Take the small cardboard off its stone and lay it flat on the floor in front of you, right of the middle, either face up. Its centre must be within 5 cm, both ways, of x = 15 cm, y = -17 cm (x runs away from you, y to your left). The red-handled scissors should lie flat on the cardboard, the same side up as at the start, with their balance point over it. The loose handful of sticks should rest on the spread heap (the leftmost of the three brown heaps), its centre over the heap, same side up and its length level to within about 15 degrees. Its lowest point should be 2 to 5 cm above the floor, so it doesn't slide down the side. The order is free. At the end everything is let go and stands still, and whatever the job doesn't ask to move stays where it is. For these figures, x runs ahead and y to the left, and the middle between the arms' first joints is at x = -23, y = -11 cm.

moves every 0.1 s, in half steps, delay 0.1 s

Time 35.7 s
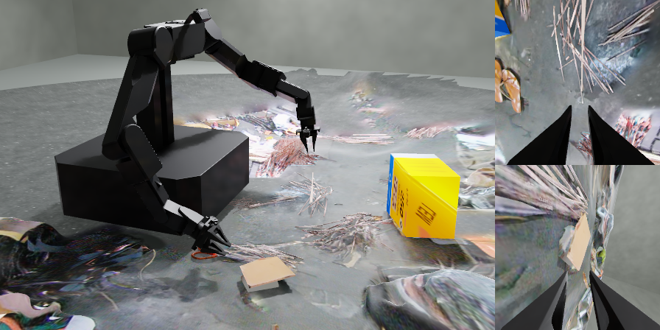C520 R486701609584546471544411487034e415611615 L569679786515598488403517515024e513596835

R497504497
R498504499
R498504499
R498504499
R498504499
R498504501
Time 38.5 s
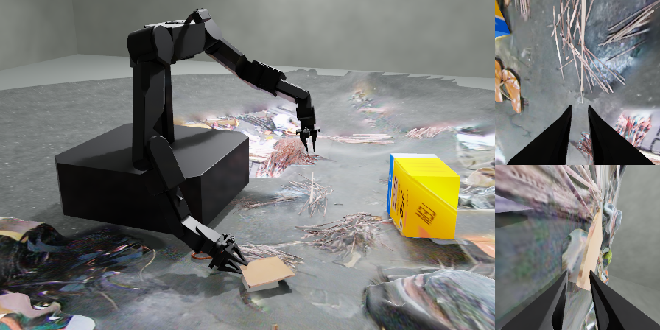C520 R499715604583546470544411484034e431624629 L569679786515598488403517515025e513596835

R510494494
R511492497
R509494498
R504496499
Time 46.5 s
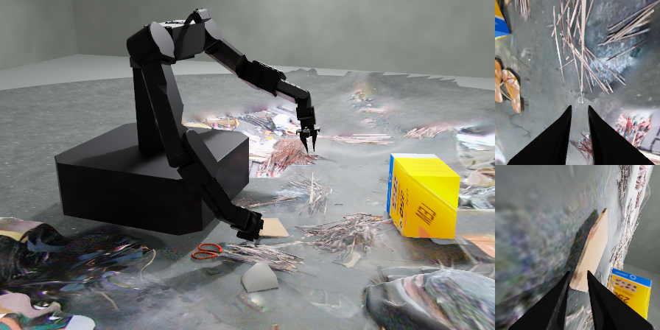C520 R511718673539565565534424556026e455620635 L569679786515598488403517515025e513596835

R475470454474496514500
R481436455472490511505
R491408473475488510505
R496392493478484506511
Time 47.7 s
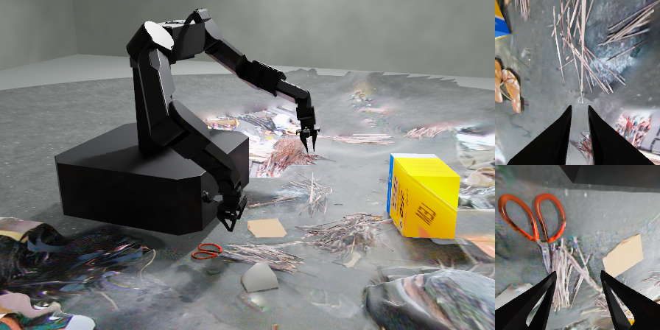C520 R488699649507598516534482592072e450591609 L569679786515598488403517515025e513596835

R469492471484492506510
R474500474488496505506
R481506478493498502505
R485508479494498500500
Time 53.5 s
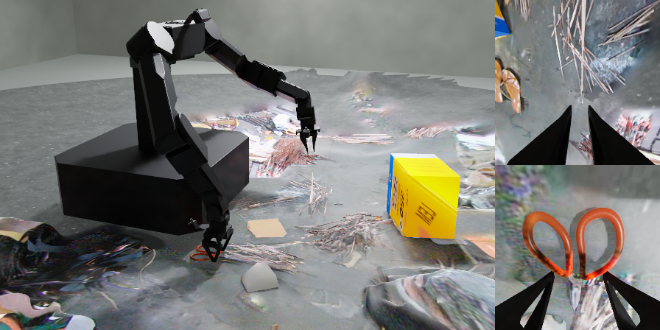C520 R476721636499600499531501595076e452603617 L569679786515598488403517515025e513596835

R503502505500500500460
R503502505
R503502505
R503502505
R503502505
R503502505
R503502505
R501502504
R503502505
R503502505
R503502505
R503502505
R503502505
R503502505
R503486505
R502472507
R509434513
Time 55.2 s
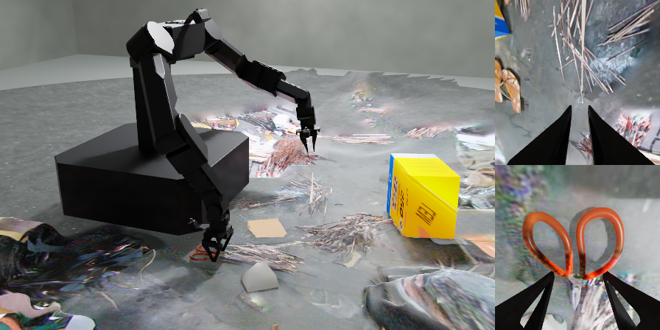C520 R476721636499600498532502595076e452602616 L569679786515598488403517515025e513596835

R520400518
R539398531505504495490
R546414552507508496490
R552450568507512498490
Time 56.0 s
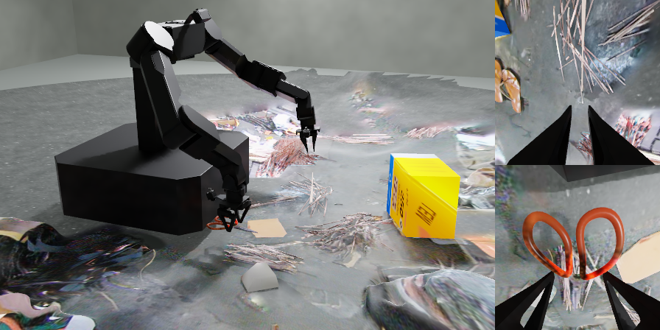C520 R491701651499600500548501588076e457597615 L569679786515598488403517515025e513596835

R553502549501522498490
R534500534502512501490
R538498535502514499490
R543498534500522500490
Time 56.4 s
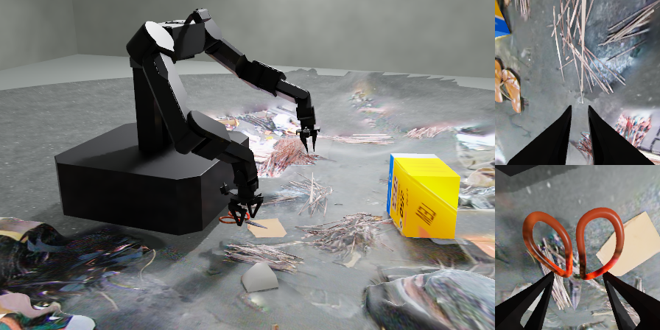C520 R500701660499600500560501580076e464603623 L569679786515598488403517515025e513596835

R556500546500524500490
R540498544502512499490
R539502540502512499490
R537508531498518501490
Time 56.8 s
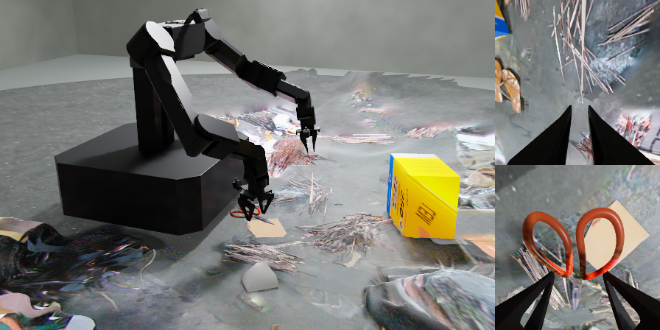C520 R509701669500600500569500572076e469608632 L569679786515598488403517515025e513596835

R549512540498520499490
R548526559504512499490
R540540544502506501490
R526548517497506503490
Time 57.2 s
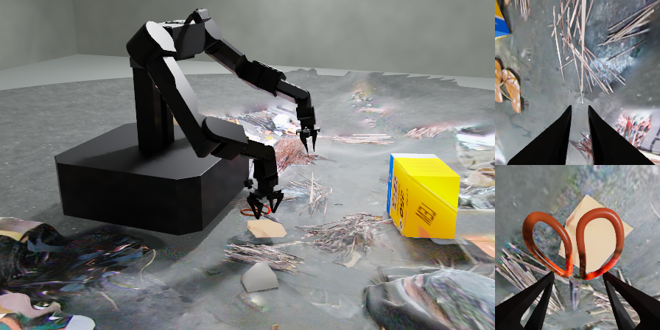C520 R519705679500600502576499565076e474612641 L569679786515598488403517515025e513596835

R514534502496504501490
R505532497
R502532499
R500532500
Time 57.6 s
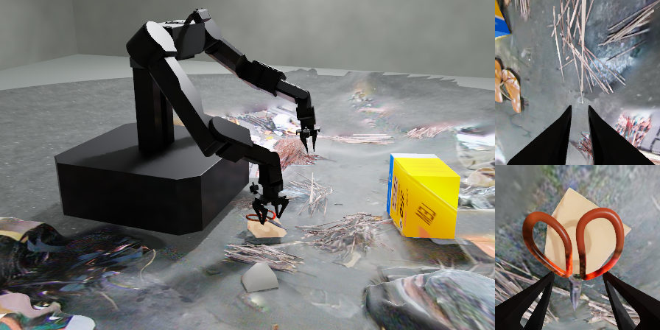C520 R521712680500600500577500564076e477614649 L569679786515598488403517515025e513596835

R501524502
R500520500
R501512496
R499512498
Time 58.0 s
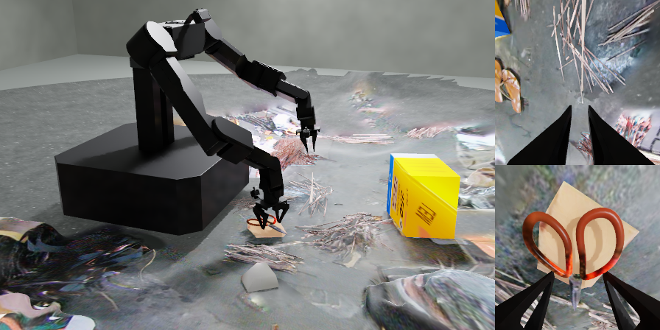C520 R522716681500600500577500564076e479615653 L569679786515598488403517515025e513596835

R500514500
R498516499
R496516499
R497510497
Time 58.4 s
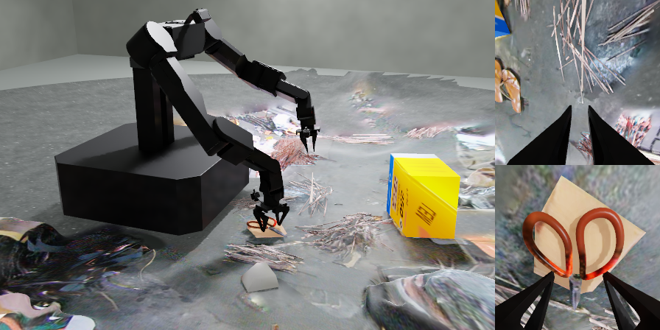C520 R522718681500600500577500564076e479616655 L569679786515598488403517515025e513596835

R499504498
hold
hold
hold
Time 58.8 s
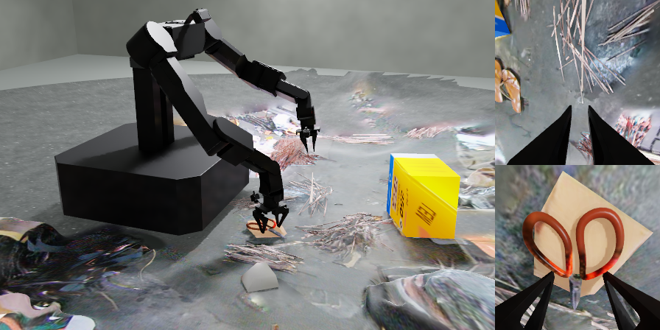C520 R522719680500600500577500563076e479616656 L569679786515598488403517515025e513596835

R501498502500498500520
R501498502500498500520
R501498502500500500518
hold
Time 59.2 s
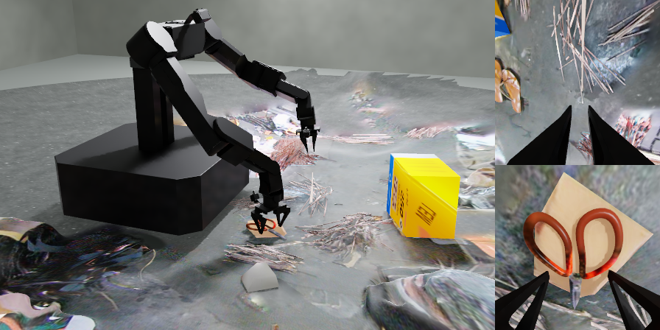C520 R522719680500600500577501564093e479616656 L569679786515598488403517515025e513596835

hold
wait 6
R501488498
R501474498
R500454500
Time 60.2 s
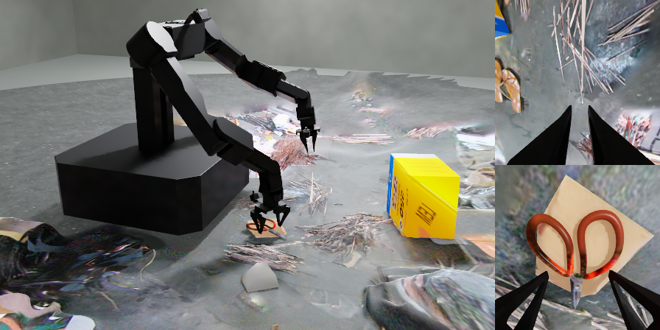C520 R521719681499600499577502564094e479616655 L569679786515598488403517515025e513596835

R502438484
R497424464
R491418458
R484416452
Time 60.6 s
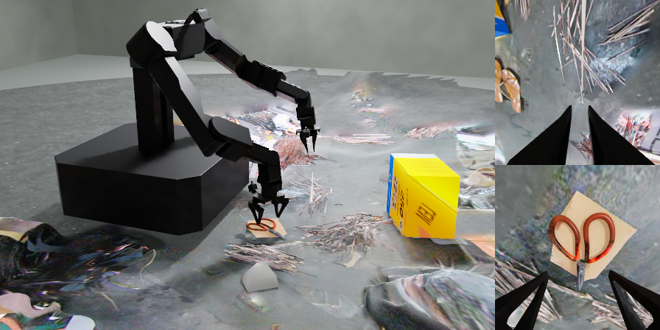C520 R519707678498600499577503564094e476612645 L569679786515598488403517515025e513596835

R482416452
R482414452503498495500
R482414452
R490444468
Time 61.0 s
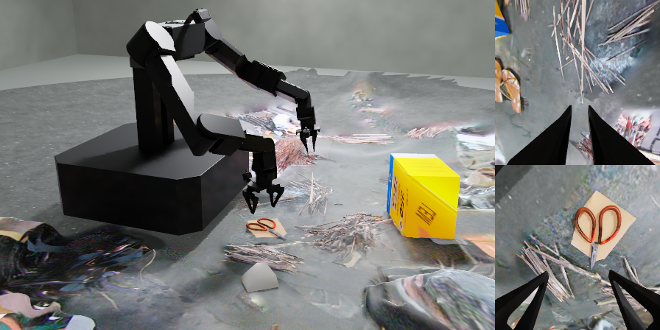C520 R513692668498600499577502564094e469606631 L569679786515598488403517515025e513596835

R503474490
R501494504
R500496506
R501498504
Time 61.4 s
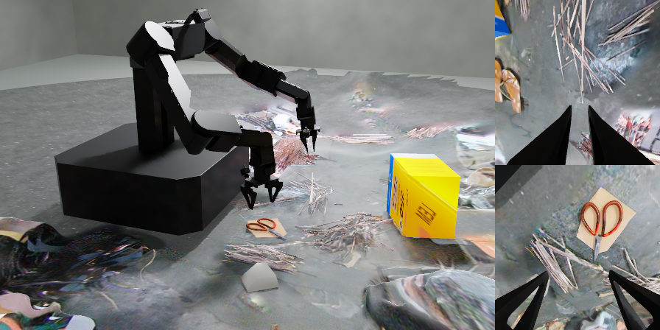C520 R513688664499600499577501564094e467603625 L569679786515598488403517515025e513596835

R501498504
hold
hold
hold
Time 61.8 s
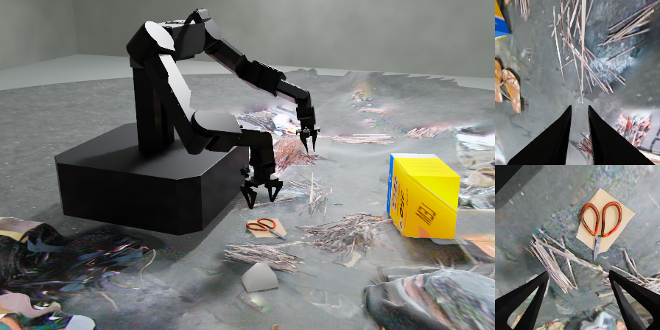C520 R513687665499600500577501564094e467603625 L569679786515598488403517515025e513596835

hold
hold
hold
hold
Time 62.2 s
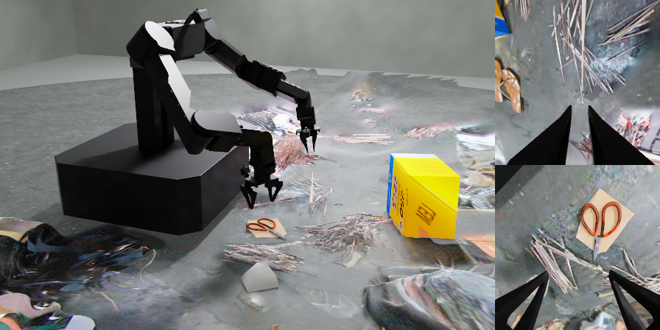C520 R513687665499600500577500564094e467603625 L569679786515598488403517515025e513596835

hold
hold
hold
hold
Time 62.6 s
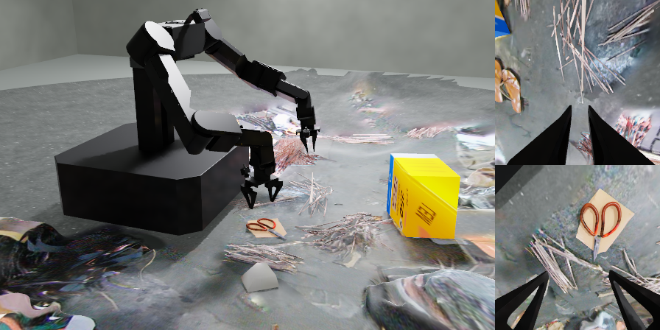C520 R513687665499600500577500564094e467603625 L569679786515598488403517515025e513596835

done
